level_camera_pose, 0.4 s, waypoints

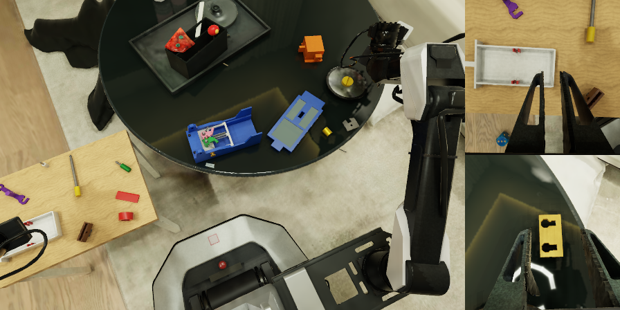R 446 699 557, 46 64 62, 80 0 -60, 39. L -449 588 62, -26 81 52, 90 1 44, 15. Camera 742, 0 94 34, 100 0 0
R611675389546564562580500440039 L388647265474581552590501544015

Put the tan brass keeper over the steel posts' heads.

R614681395545564563581500442039 L388647265474581552590500544014
